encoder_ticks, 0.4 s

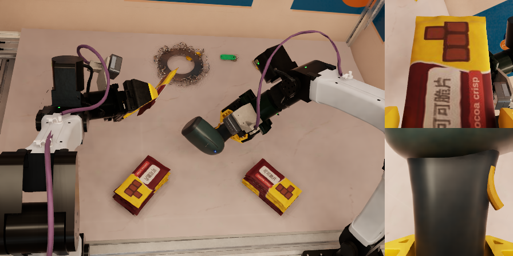R joints 28 99 75 -46 -32 -100, 303 -51 135, 1 60 -80, 72 55 42, 38. L joints 0 78 43 4 65 -35, 324 153 215, 35 -91 -22, -34 -35 87, 65. Camera -239 205 887, 58 -18 -80, -10 -98 14
2364,3176,2906,1525,1689,906,38,2044,2940,2538,2096,2787,1653,65

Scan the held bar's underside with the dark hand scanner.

2359,3277,2960,1519,1720,959,0,2044,2940,2538,2096,2787,1653,23
